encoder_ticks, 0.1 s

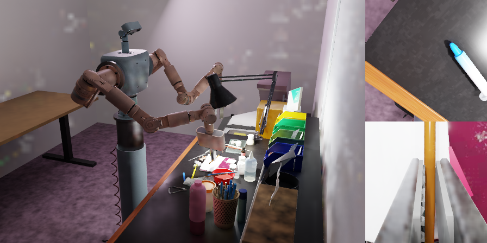R joints -37 95 61 -51 34 89 -51, 534 -56 61, 6 30 -95, 98 -20 0, 5. L joints -129 -106 85 -104 26 138 -29, 435 422 144, 3 2 -100, 67 -74 1, 82. Camera 941 -1678 880, -32 88 -34, 94 34 0
1623,3133,2740,1469,2439,3062,1469,5,581,840,3020,870,2340,3618,1723,82

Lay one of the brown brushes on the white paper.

1648,3157,2753,1580,2457,3015,1339,0,581,840,3020,870,2340,3618,1723,82
